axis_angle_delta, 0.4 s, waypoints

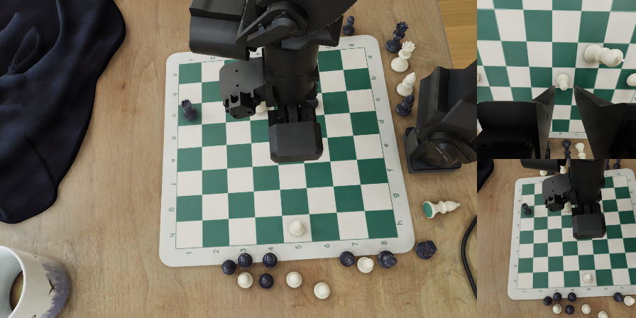R 197 -50 51, 0 0 -100, 3 -100 0, 25. Camera 221 204 563, 9 -35 -93, -99 1 -10

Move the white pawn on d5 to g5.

position: 0.0 0.1 -1.8; rotation: -0.82 0.00 -0.58 0.7
